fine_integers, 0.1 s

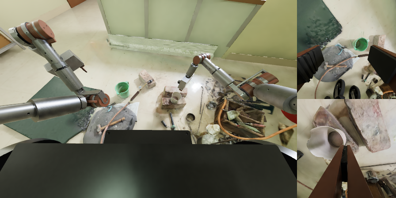R 637 -288 229, -12 9 -99, 77 -62 -15, 0. L 589 442 465, 30 -1 -95, 60 -77 19, 72. Base. Camera 154 -1 930, 48 0 -88, 1 -100 1
63732,-28798,22942,-27152,-12906,1048,0,58911,44164,46491,28303,10099,4288,7197,0,0,0

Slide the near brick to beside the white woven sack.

63966,-29033,23131,-27140,-12920,1045,0,58911,44159,46487,28308,10097,4309,7197,0,0,-6
